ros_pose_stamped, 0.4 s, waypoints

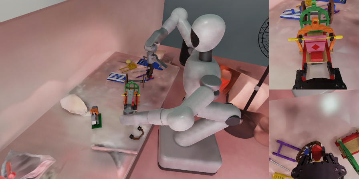R 345 -152 173, -5 3 -100, 40 92 0, 25. L 476 121 91, 6 -86 -51, -100 -7 0, 55. Camera 349 975 1016, 8 -74 -66, -99 -11 0
right_pose: {position: {x: 0.3453, y: -0.1520, z: 0.1732}, orientation: {x: -0.204, y: -0.979, z: -0.007, w: 0.026}}
right_gripper: {position: 0.0255}
left_pose: {position: {x: 0.4757, y: 0.1210, z: 0.0905}, orientation: {x: 0.635, y: -0.591, z: 0.365, w: 0.338}}
left_gripper: {position: 0.0552}

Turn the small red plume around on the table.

right_pose: {position: {x: 0.3313, y: -0.1339, z: 0.1312}, orientation: {x: -0.417, y: -0.909, z: -0.010, w: 0.026}}
right_gripper: {position: 0.0000}
left_pose: {position: {x: 0.4756, y: 0.1210, z: 0.0904}, orientation: {x: 0.635, y: -0.591, z: 0.365, w: 0.338}}
left_gripper: {position: 0.0550}
